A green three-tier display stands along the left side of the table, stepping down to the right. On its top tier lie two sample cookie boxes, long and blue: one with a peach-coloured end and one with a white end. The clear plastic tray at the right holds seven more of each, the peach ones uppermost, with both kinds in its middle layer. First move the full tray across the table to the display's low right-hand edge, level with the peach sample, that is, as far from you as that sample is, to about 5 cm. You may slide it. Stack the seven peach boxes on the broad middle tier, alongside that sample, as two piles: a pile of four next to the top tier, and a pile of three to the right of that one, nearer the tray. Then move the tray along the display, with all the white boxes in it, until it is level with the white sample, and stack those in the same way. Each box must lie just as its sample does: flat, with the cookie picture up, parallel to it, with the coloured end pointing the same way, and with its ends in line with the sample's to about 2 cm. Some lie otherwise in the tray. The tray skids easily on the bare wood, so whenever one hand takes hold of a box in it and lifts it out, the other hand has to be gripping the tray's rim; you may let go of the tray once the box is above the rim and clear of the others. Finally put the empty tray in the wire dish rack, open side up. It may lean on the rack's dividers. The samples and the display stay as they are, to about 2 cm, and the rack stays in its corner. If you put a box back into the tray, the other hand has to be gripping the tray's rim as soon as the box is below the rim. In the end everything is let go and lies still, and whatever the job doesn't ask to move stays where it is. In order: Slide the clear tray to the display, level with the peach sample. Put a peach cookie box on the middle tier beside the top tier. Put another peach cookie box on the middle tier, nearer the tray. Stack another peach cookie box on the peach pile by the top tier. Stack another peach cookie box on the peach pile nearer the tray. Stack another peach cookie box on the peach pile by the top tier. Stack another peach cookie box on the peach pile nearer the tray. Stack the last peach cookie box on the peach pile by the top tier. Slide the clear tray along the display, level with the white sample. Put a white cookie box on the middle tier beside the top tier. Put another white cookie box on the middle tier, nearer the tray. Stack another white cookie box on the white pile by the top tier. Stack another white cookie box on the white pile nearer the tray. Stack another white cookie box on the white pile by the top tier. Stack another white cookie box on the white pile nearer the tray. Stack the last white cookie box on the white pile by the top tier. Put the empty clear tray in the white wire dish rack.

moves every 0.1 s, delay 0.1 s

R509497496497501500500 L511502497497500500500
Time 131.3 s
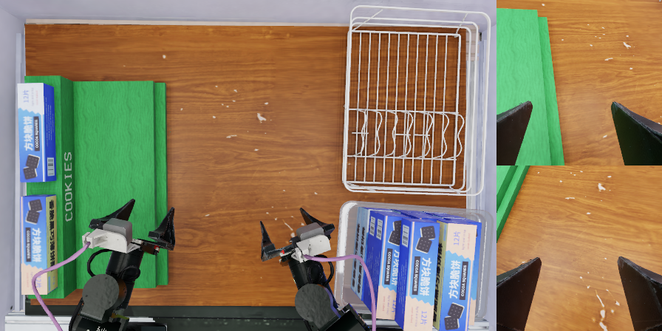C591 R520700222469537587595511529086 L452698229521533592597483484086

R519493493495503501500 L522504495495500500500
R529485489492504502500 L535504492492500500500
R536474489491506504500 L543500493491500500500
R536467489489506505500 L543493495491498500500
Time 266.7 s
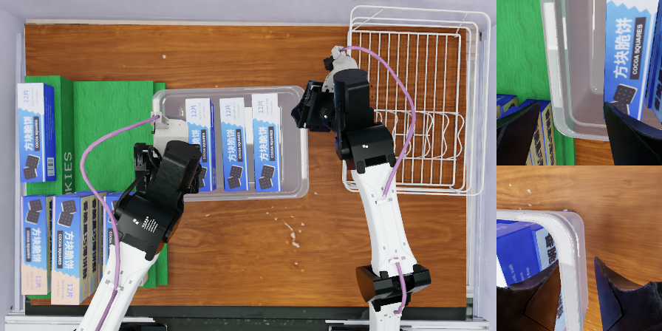C591 R533719278465581547592539502034 L463703250484586548598520498070

R499503499499500500466 L535495525506498489500
R499503499499500500466 L536500522505498488500
R502504499498500499477 L531502515503498488500
R505506500498501499483 L528506515501498488500
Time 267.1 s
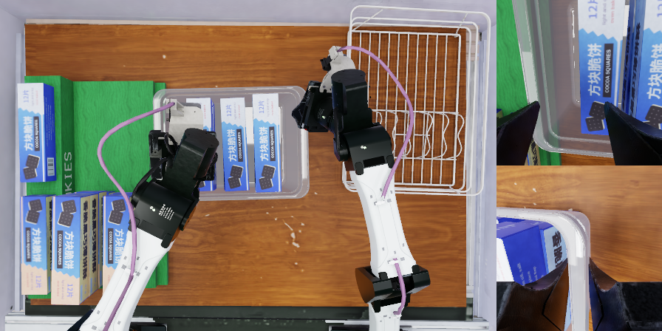C591 R531718278464581547592540503017 L470705255487586550599516498070

R504505500498501499483 L524504517501497487500
R504505500498501499483 L521502518501497487500
R504505500 L518503514500498488500
R503505501 L513500510499498490500
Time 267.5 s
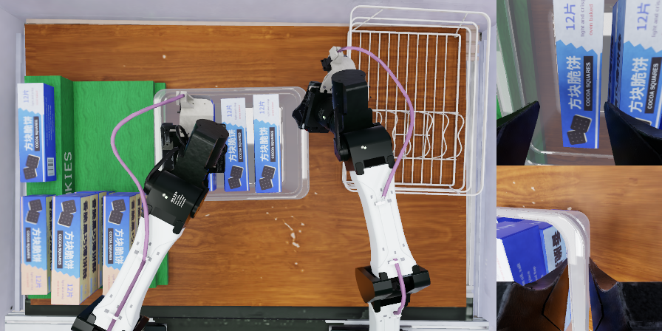C591 R531718277464582546592539502017 L475709259492587548599510499070

R502505503 L509499507500498491500
R502505502 L507498505501498492500
R502505502 L505500503501498493500
R502505502 L504503503501497494500
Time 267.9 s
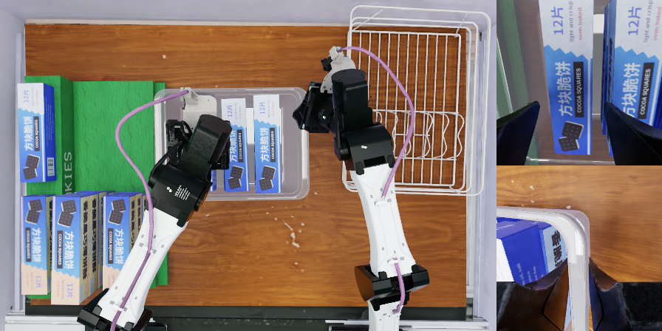C591 R531718277464582545592539502017 L476712259493588547600508498070

R502504502 L504500504502497493500
R501504502 L504496506504497493500
R501504502 L504492506504498493500
R501504502 L504487507505498493500
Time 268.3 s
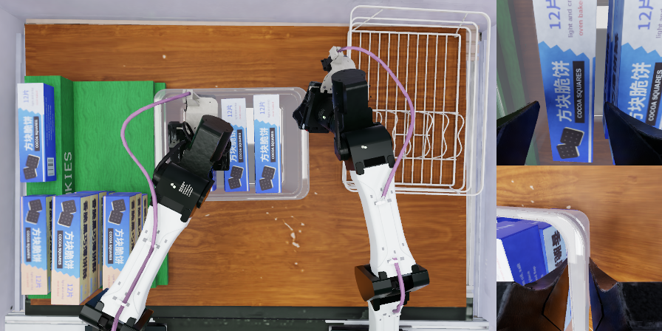C591 R531718277464582545592539502017 L476716258492589544600509498070

R501504502 L505482508506498492500
R501504502 L504482507505498492500
R501504502 L504482506505498493500
R501504502 L503481505504498493500
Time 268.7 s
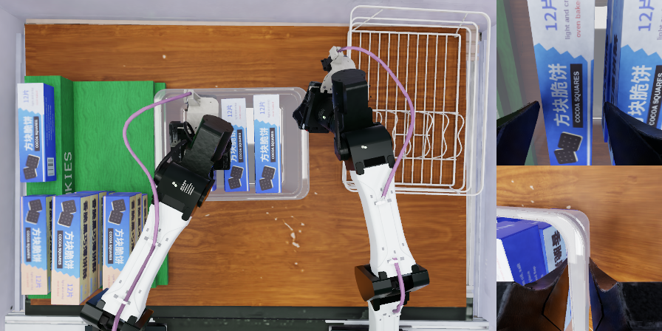C591 R531718277464582545592539502017 L477717259494589545600507498070

R501504502 L501481505504498495500
R501504502 L500484504504498496500
R501504502 L500488503503499498500
R501504502 L502493502
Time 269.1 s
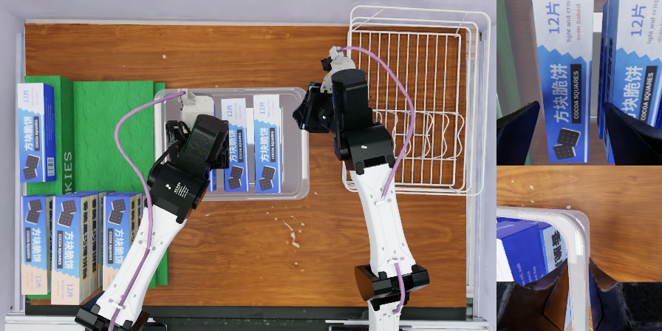C591 R531718277464582545592539502017 L477712260497588548600503501070

R501504502 L501499501
R501504502 L501502501
R501504502 L501503500
R501503502 L501503500
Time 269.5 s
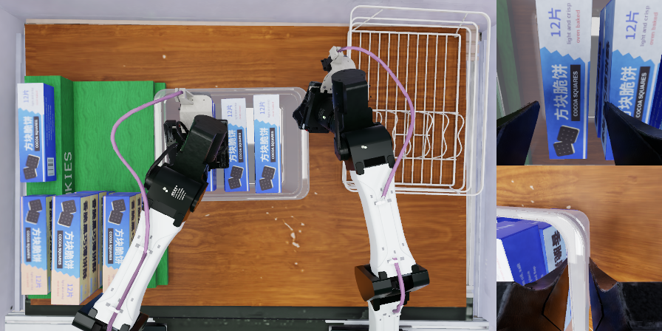C591 R531718277464582545592539502017 L477711261498587549600502501070

R501503502 L500504499
R501503502 L500505499
R501503502 L500505499
R501503502 L500505499
R501503502 L499504499
R501503502 L499504500
R501504502 L497510503
R501503502 L495515506
R501503502 L495525507
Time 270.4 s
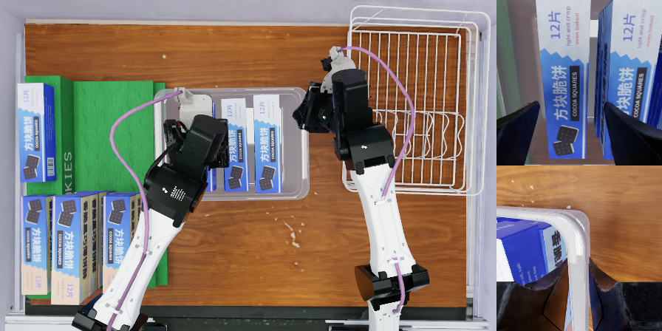C591 R531718277464582545592539502017 L477710261498587549600502501070

R501503502 L495534508
R501503502 L495540505
R501504502 L495541501497500501500
R501503502 L497534500
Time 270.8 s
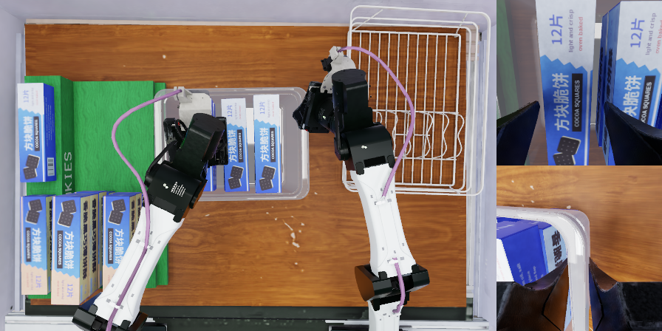C591 R531718277464582545592539502017 L476717262497587549600502502070

R501503502 L498527500
R501503502 L498518502500500500460
R501504502 L498513502500500500460
R501503502 L498509501500500500460
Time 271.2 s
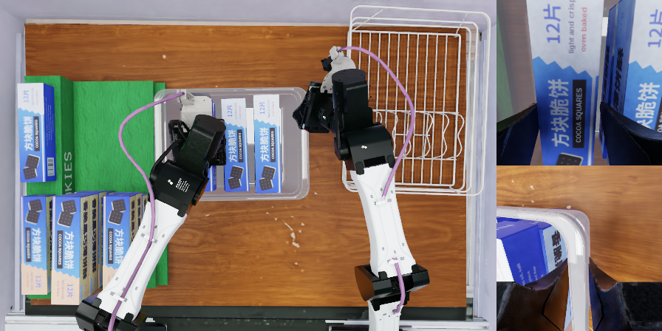C591 R531718277464582545592539502017 L476721262497587548600502502052

R501503502 L498509501500500500460
R501503502 L498509501500500500460
R501504502 L498508501500500500460
R501503502 L497497498
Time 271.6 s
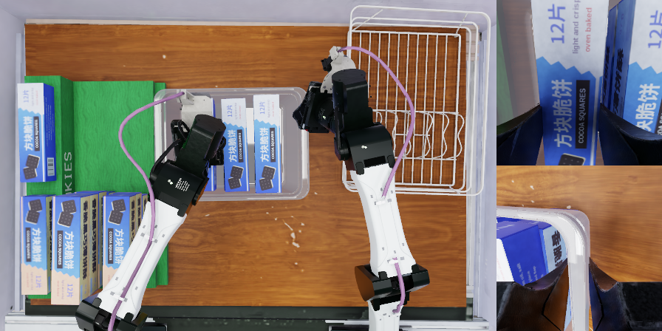C591 R531718277464582545592539502017 L476721262497587549600502502051

R501503502 L496486495
R501503502 L495471494
R501503502 L495457493500501500490
R501503502 L494444494501503500490
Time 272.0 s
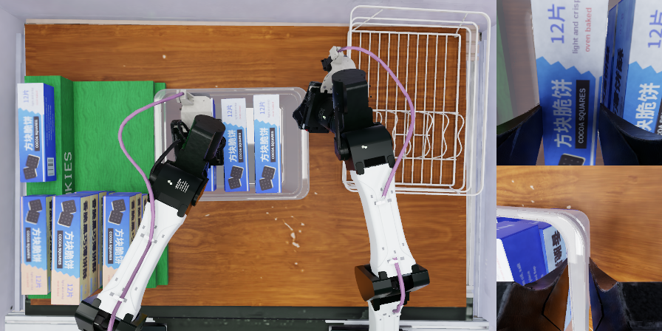C591 R531718277464582545592539502017 L475720261497588548600503502051

R501503502 L495436497503505500490
R501503502 L491437497503507500490
R501503502 L487441496502508500490
R501503502 L476454497501508499490
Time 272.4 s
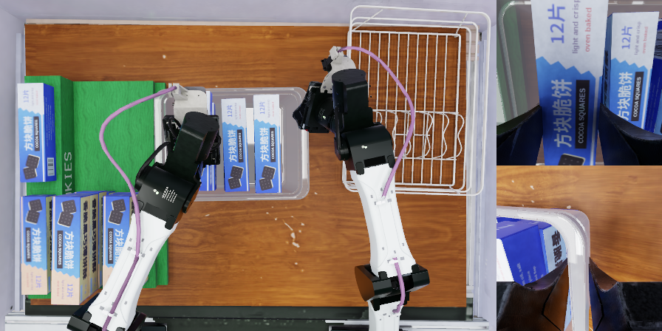C591 R531718277464582545592539502017 L475702264501584554600500498051

R501503502 L466466498499508499490
R501503502 L458482499497506498490
R501503502 L455484499498505497490
R501503502 L457484502500504495490
